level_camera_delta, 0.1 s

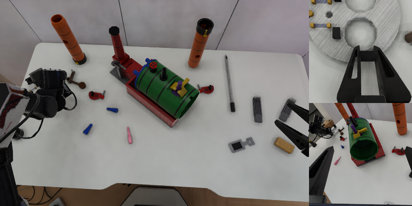R 317 449 158, -68 10 73, 69 41 59, 97. L -386 697 339, -44 72 53, 78 2 63, 20. Camera 729, 0 92 39, 100 0 0

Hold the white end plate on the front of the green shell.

R500500500500500500501 L515477497504507505480
